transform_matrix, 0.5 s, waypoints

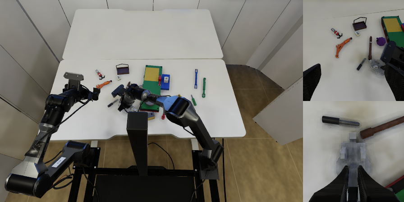R 292 130 61, 19 26 -95, 81 -59 -1, 12. L 245 280 283, 72 -9 -68, -12 -99 0, 99. Camera -198 -17 968, 50 0 -87, 3 -100 2
right matrix: 0.562 0.806 0.187 0.292 0.762 -0.592 0.263 0.130 0.323 -0.006 -0.946 0.061; gripper: 0.012
left matrix: 0.679 -0.124 0.724 0.245 -0.082 -0.992 -0.094 0.280 0.730 0.005 -0.683 0.283; gripper: 0.099

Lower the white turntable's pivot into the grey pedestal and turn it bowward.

right matrix: 0.342 0.936 0.085 0.314 0.893 -0.351 0.281 0.080 0.293 -0.020 -0.956 0.121; gripper: 0.000
left matrix: 0.680 -0.133 0.721 0.245 -0.087 -0.991 -0.101 0.279 0.728 0.006 -0.685 0.283
